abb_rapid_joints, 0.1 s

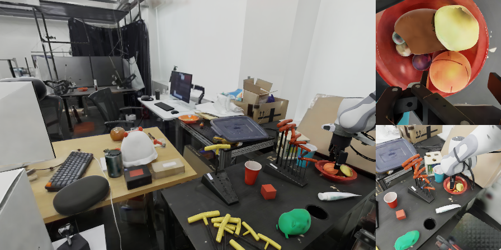R joints -75 56 21 -101 -37 149 -59, 373 -484 92, -2 2 -100, -47 88 3, 78. Camera 251 600 611, 71 -61 -36, -65 -76 1
MoveAbsJ [-74.8,55.7,21.4,-101.4,-37.1,149.0,-59.1], vmax, fine, tool0;
g_MoveTo 78.2;

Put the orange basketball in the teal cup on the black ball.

MoveAbsJ [-73.5,60.0,19.6,-98.1,-38.0,151.9,-58.9], vmax, fine, tool0;
g_MoveTo 77.6;
